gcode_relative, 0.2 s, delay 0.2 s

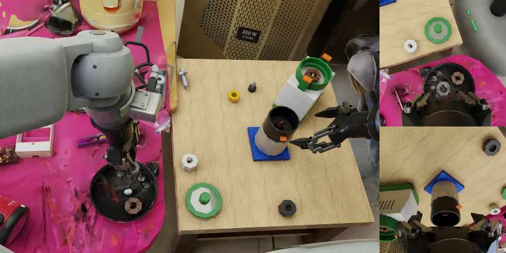R 426 -179 143, 43 38 -82, -67 74 0, 96. L 357 188 118, -3 -16 -99, -96 28 -1, 26. Camera 3 205 869, 50 -16 -85, -9 -99 14

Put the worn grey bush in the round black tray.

T1 G91 G1 X0.0 Y0.0 Z0.0 A0.0 B0.0 C0.0 S96.6
T2 G91 G1 X-4.9 Y13.7 Z-11.5 A0.1 B-0.1 C1.6 S0.0
